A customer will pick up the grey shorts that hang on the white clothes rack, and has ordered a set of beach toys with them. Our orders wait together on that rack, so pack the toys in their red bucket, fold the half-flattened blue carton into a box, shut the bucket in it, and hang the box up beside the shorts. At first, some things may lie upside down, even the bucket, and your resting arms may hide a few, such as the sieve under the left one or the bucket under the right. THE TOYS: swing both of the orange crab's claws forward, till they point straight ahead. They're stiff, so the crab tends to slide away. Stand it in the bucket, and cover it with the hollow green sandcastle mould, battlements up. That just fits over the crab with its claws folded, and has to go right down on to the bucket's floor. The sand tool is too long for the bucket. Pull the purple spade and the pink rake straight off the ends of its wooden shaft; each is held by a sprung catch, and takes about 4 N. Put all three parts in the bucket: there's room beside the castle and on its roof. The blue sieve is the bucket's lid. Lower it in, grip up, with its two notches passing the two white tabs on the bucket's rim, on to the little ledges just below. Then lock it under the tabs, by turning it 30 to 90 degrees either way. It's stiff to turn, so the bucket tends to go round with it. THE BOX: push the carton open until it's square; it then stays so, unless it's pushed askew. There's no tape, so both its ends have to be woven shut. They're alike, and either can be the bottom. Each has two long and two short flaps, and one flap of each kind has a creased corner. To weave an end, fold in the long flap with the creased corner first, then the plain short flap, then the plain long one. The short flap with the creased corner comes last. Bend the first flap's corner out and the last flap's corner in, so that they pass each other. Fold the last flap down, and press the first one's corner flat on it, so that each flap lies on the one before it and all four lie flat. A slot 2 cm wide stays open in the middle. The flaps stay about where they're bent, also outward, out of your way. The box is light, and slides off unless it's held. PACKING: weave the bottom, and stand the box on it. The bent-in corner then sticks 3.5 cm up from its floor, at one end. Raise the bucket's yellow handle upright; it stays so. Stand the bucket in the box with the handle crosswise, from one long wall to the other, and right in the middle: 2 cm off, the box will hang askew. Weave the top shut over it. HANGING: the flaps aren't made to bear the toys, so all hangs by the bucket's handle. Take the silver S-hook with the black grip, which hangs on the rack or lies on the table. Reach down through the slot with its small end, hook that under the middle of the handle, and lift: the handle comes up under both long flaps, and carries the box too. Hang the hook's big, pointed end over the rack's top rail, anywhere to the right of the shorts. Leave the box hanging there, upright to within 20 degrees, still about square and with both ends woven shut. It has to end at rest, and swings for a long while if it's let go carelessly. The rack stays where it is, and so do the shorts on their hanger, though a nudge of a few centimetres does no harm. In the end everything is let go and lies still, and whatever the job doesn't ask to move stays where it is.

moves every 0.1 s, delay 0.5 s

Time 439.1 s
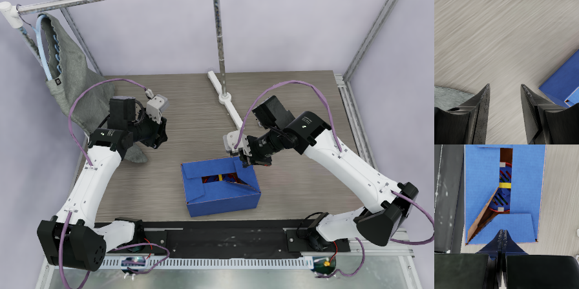C560 R515679338435575493481492598000 L450686371544565562582499443035

R498503490496498500500
R498503490496498500500
R498503490496498500500
R498503491496498500500
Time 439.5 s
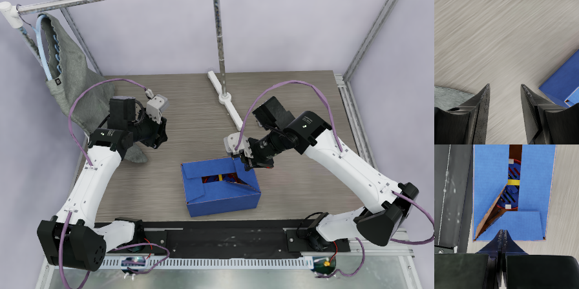C560 R516679336436577491481496598000 L450686371544565562582499443035

R498503491496498500500
R499503491496498500500
R499503492496498499500
R500503493497498499500
R500503493497499499500
R499503493497499500500
R499502493
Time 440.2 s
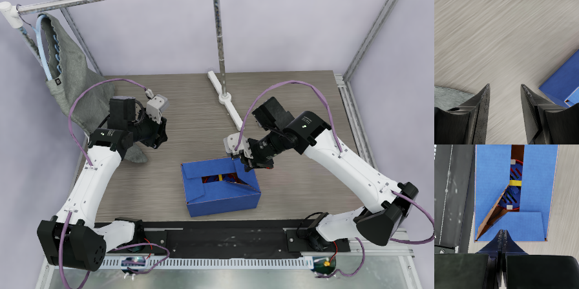C560 R516679335436576490480496598000 L450686371544565562582499443035

R499502494
R499502494
R499502494
R499502494
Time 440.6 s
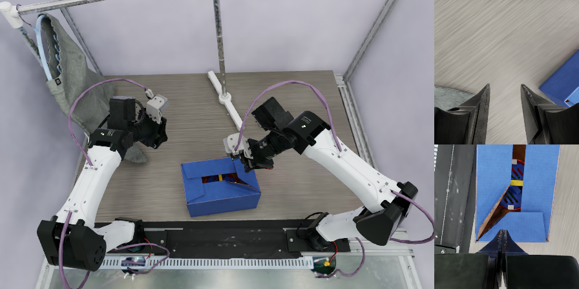C560 R516680335437576489480497598000 L450686371544565562582499443035

R499502494
R500503494
R500503495
R501503496
R501503497
R502503497
R501506487499502498500
R501509476499503498500
R501511466500503498500
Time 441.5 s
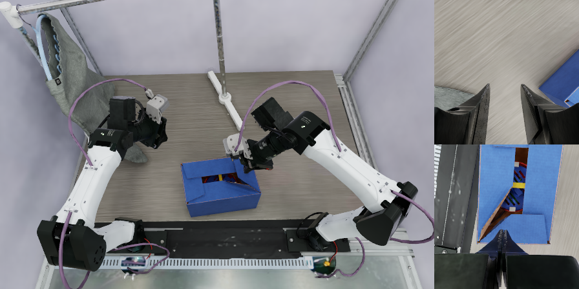C560 R515679334436576488479498598000 L450686371544565562582499443035

R502509466502504499500
R502514477503506500500
R500523485503506500500
R499534497503505501500
R496537503504502502500
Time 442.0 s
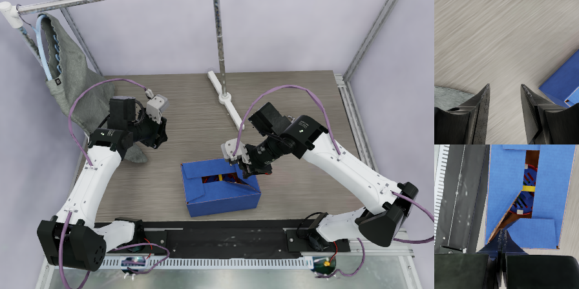C560 R515681328437576484477502597000 L450686371544565562582499443035

R496525508504502502500
R497511509505502502500
R499498514505500503500
R503496518504499502500
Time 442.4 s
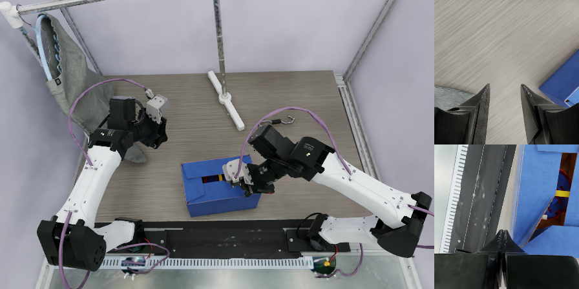C560 R516687316438577482476503597000 L450686371544565562582499443035

R505495523503499502500
R506495526
R505496525502498501500
R506499523502498501500
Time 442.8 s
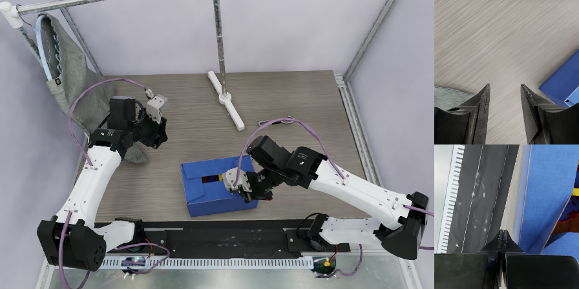C560 R516694316438577482476504597000 L450686371544565562582499443035

R505503523503497501500
R504505524503498502500
R504500524503498501500
R505493525503499501500
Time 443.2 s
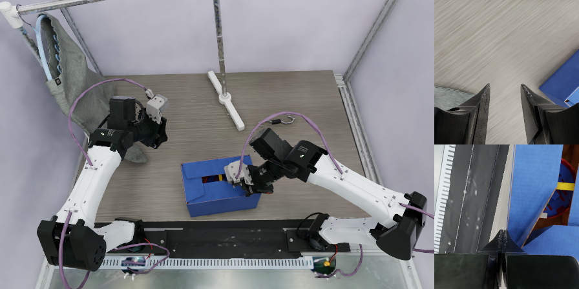C560 R517693322437576483477503597000 L450686371544565562582499443035

R504493522504501500500
R504496516504502499500
R503507508503501499500
R502514507503501500500
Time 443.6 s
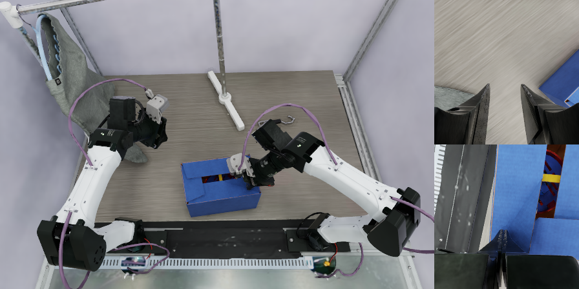C560 R518695327437576482476503597000 L450686371544565562582499443035

R502520507503501500500
R502526507503501499500
R504519505
R505514504501501498500
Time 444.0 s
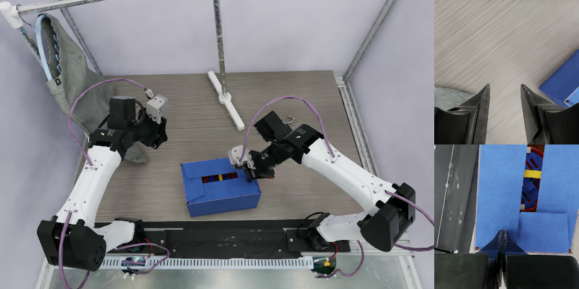C560 R518693333436575484477501597000 L450686371544565562582499443035

R507502503500501496500
R508490502499501495500
R507479504499500495500
R506469506501500497500
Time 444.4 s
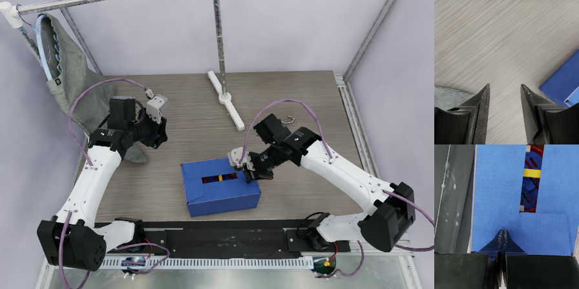C560 R518696333435575484476500597000 L450686371544565562582499443035

R505466510502501498500
R506468510501502497500
R507480508500502496500
R507492505499502496500
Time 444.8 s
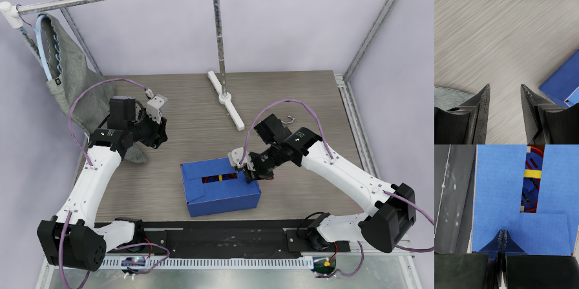C560 R518695333436575484476501597000 L450686371544565562582499443035

R509502502499502496500
R508504503500502497500
R507503504500502497500
R506502505
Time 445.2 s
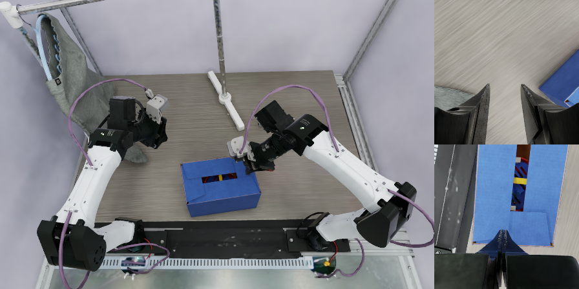C560 R516682336435574485476498597000 L450686371544565562582499443035

R506503505
R505502505
R505501506
R505501506
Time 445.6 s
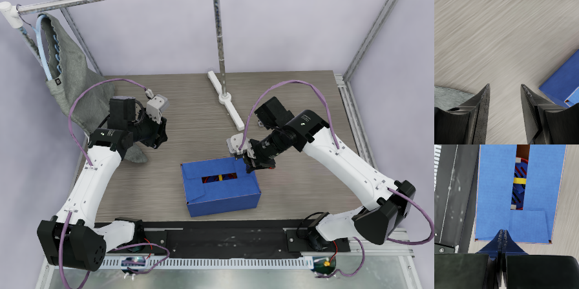C560 R517682335436575484476500597000 L450686371544565562582499443035

R505501506
R505501506
R505501506
R505501506
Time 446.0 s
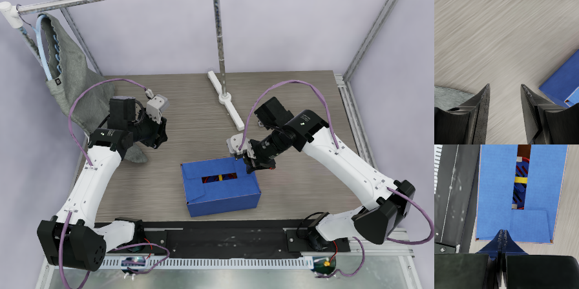C560 R518682335436575484476501597000 L450686371544565562582499443035

R505501506
R505501506
R504501505
R503501504
R502500503
R501500503
R501500503
R501500503
R501499503
R501499502
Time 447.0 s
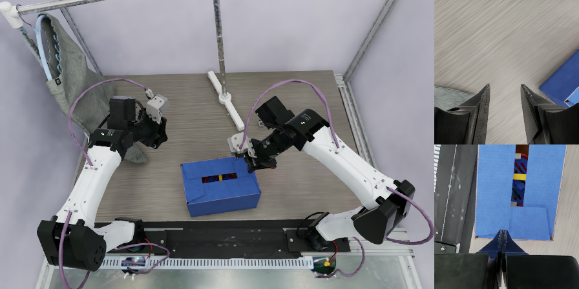C560 R518683336437576484477501597000 L450686371544565562582499443035

R501499502
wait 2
R504503516502501495514
R508506530503503491506
R512509543504504487505
R512511535503504487500
R515512532503502486505
R518511532503501486506
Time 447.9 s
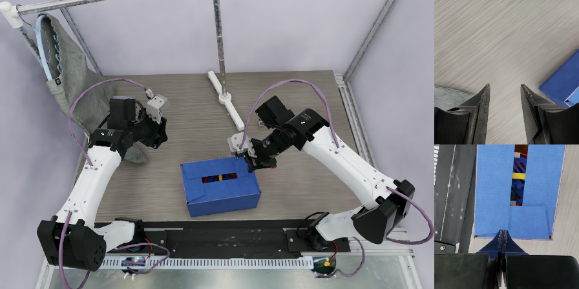C560 R519683336437576485478501597000 L450686371544565562582499443035

R520512538503502485506
R518512532502502488500
R518514530501501488506
R519514530501500489505
